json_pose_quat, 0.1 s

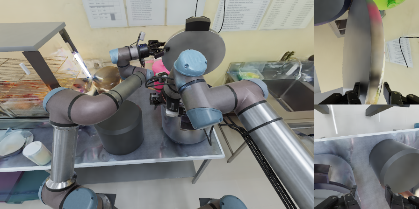R 337 -12 457, 34 23 -91, -2 97 24, 54. L 724 -30 564, 33 -94 6, 92 34 22, 46. Camera -85 -9 916, 69 3 -72, 4 -100 0
{"right": {"position": [0.337, -0.012, 0.457], "rotation": [0.173, 0.013, 0.978, 0.120], "gripper": 0.054}, "left": {"position": [0.724, -0.030, 0.564], "rotation": [0.637, 0.457, 0.512, -0.352], "gripper": 0.046}}

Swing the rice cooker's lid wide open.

{"right": {"position": [0.325, 0.004, 0.441], "rotation": [0.169, 0.012, 0.976, 0.137], "gripper": 0.055}, "left": {"position": [0.741, -0.029, 0.566], "rotation": [0.629, 0.433, 0.538, -0.357]}}
